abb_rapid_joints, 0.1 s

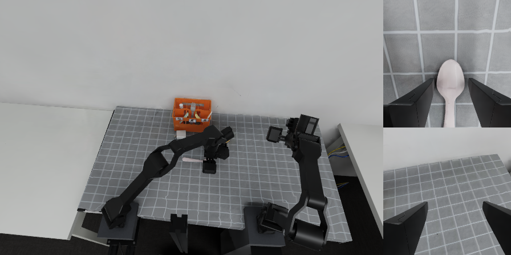R joints -16 67 52 -30 0 -2, 325 -399 220, 67 -20 -71, -26 -96 2, 66. L joints -53 143 121 -68 0 40, 290 -78 17, 0 0 -100, -100 5 0, 40. Camera -162 3 959, 57 1 -82, 4 -100 2
T_ROB_R: MoveAbsJ [-16.4,67.1,52.2,-30.4,-0.1,-1.8], vmax, fine, tool0;
T_ROB_R: g_MoveTo 65.6;
T_ROB_L: MoveAbsJ [-52.7,142.6,121.1,-68.3,-0.1,40.2], vmax, fine, tool0;
T_ROB_L: g_MoveTo 40.4;

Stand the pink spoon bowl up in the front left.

T_ROB_L: MoveAbsJ [-52.7,143.0,121.0,-68.1,0.2,40.3], vmax, fine, tool0;
T_ROB_L: g_MoveTo 46.1;
